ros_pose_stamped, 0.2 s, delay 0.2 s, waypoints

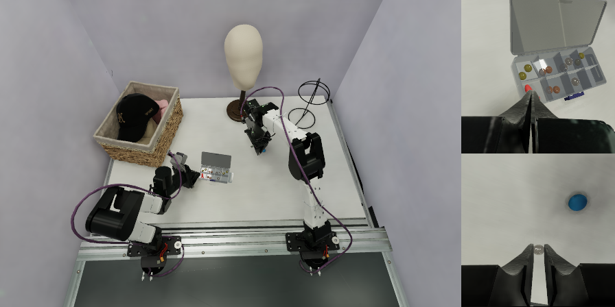R 388 -125 59, 9 5 -100, 39 -92 -1, 12. L 289 149 40, 74 -59 -32, -48 -80 36, 0. Camera -170 16 945, 53 -1 -85, -3 -100 0
right_pose: {position: {x: 0.3882, y: -0.1252, z: 0.0588}, orientation: {x: -0.979, y: -0.197, z: -0.047, w: 0.014}}
right_gripper: {position: 0.0124}
left_pose: {position: {x: 0.2891, y: 0.1487, z: 0.0398}, orientation: {x: 0.805, y: -0.113, z: 0.502, w: 0.296}}
left_gripper: {position: 0.0000}

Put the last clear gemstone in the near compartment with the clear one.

right_pose: {position: {x: 0.3532, y: -0.0547, z: 0.0921}, orientation: {x: -0.985, y: -0.145, z: -0.096, w: 0.020}}
right_gripper: {position: 0.0000}
left_pose: {position: {x: 0.2777, y: 0.1502, z: 0.0248}, orientation: {x: 0.823, y: -0.105, z: 0.471, w: 0.299}}
